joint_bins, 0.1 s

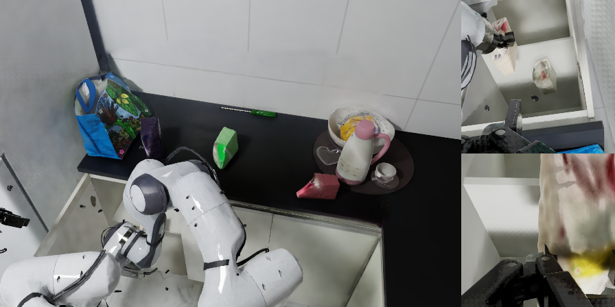R joints 37 66 20 -102 -114 121 151, 444 211 -273, 76 -11 -64, 13 99 -1, 38. L joints 11 -77 57 -163 33 112 47, 206 451 166, 44 -17 -88, 34 94 -1, 88. Camera -384 -193 1058, 70 5 -71, 6 -100 0

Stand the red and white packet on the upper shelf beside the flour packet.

128 129 128 129 128 128 128 1 128 128 128 128 128 128 128 255
